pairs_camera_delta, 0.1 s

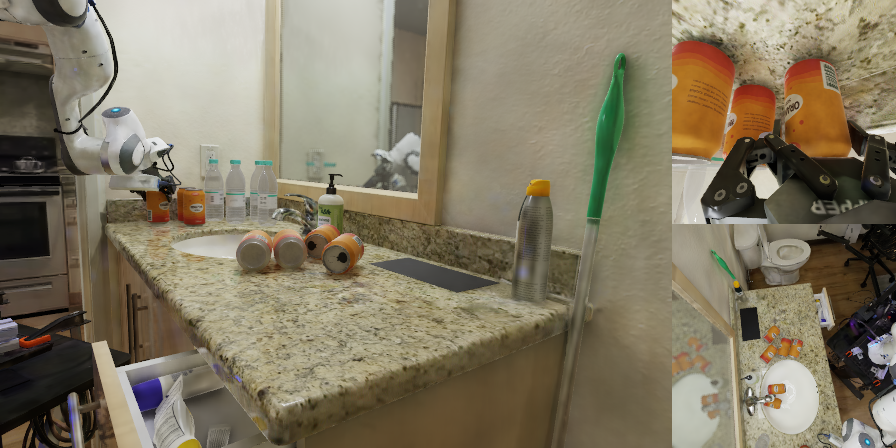R -572 -79 1333, -2 62 78, -100 -4 0, 71. Camera 211, 3 -99 -15

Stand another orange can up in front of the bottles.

position x=+0 y=-1 z=+0 rotation rx=-0.1 ry=-0.4 rz=+0.0 grip=+10
